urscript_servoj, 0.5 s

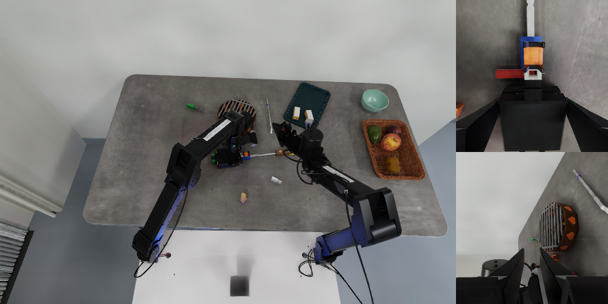R joints 14 85 44 28 -19 71, 429 -139 191, 81 51 -28, -9 -36 -93, 18. L joints -37 140 127 -74 1 45, 387 15 39, 0 -2 -100, -99 -13 0, 76. Camera -126 47 979, 49 -1 -87, 1 -100 2
servoj([0.2461, 1.4834, 0.7683, 0.4868, -0.3285, 1.2411]) # right
rq_move(202) # right
servoj([-0.6492, 2.4500, 2.2164, -1.2963, 0.0175, 0.7851]) # left
rq_move(34) # left

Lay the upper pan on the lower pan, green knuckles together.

rq_move(201) # right
servoj([-0.6458, 2.4562, 2.1992, -1.2779, 0.0174, 0.7782]) # left
rq_move(153) # left
